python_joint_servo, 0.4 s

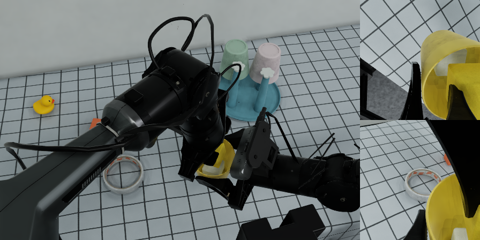R joints 53 73 -21 7 -24 -14, 222 -37 179, 60 69 -40, 79 -61 13, 72. L joints -56 95 -88 -1 69 -105, 219 -32 225, 14 -26 -95, 74 -62 28, 29. Camera -75 100 730, 58 -16 -80, -26 -97 0
right.servo_j([0.917, 1.280, -0.363, 0.122, -0.426, -0.246])
right.gripper.move(0.072)
left.servo_j([-0.979, 1.660, -1.544, -0.022, 1.196, -1.831])
left.gripper.move(0.029)

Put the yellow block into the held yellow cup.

right.gripper.move(0.065)
left.servo_j([-0.981, 1.727, -1.560, -0.023, 1.212, -1.834])
left.gripper.move(0.022)
